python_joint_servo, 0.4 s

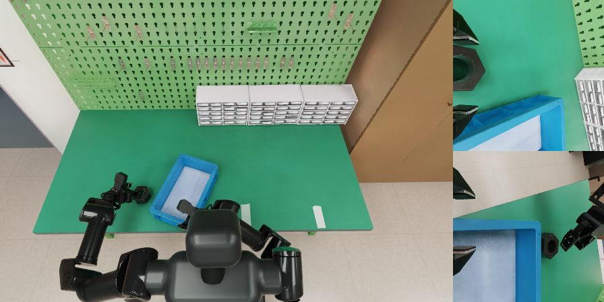R joints -22 -7 54 -123 -25 82 4, 319 169 151, 25 66 -71, 93 -36 0, 62. L joints 8 55 6 -99 37 39 -29, 495 424 133, 68 -35 -65, -45 -89 0, 79. Camera -161 -39 1403, 57 0 -82, -1 -100 0
right.servo_j([-0.381, -0.127, 0.945, -2.150, -0.429, 1.424, 0.069])
right.gripper.move(0.062)
left.servo_j([0.141, 0.964, 0.102, -1.730, 0.642, 0.689, -0.511])
left.gripper.move(0.079)

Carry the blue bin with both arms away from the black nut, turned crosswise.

left.servo_j([-0.014, 0.880, 0.000, -1.816, 0.659, 0.856, -0.362])
left.gripper.move(0.062)
